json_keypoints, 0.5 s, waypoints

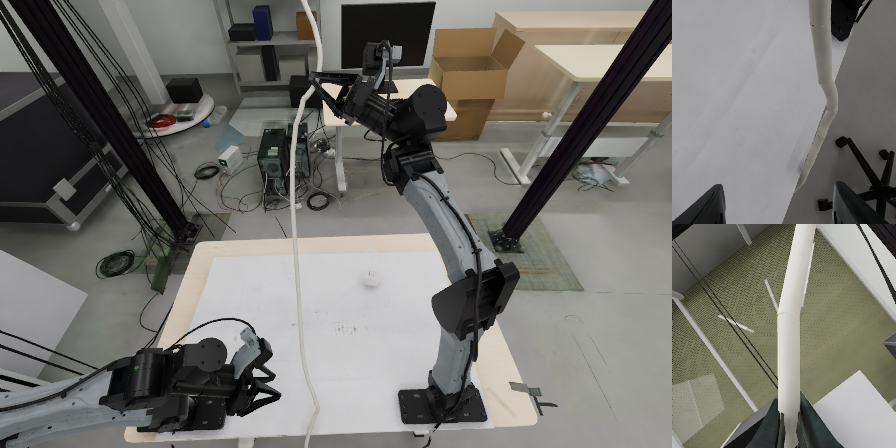R 394 -42 609, 23 87 43, 80 8 -59, 8. L 29 80 132, 1 -77 -63, -78 -40 48, 51. Camera -104 -65 803, 66 0 -75, -2 -100 -1
{"right": {"points": [365.8, -146.7, 558.3, 382.4, -42.8, 617.7, 404.8, -40.6, 601.1]}, "left": {"points": [27.2, 173.0, 207.6, 1.3, 65.8, 148.4, 56.6, 94.5, 114.7]}}

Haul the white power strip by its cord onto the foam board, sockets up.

{"right": {"points": [379.6, -154.0, 582.7, 411.1, -61.7, 653.3, 427.3, -60.5, 641.7]}, "left": {"points": [9.9, 160.0, 196.2, -16.1, 48.6, 145.9, 39.4, 73.5, 110.9]}}
